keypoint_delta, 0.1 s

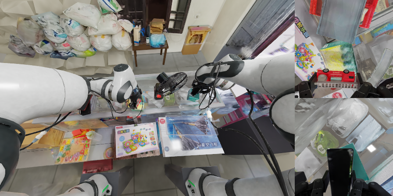R 384 675 452, -12 99 11, 74 17 -65, 46. L -71 671 338, 13 99 -2, 37 -3 93, 76. Camera 767, 0 87 50, 100 0 0

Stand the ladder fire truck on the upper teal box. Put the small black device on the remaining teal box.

R506511504533508469475494520 L510522503491501462519499535
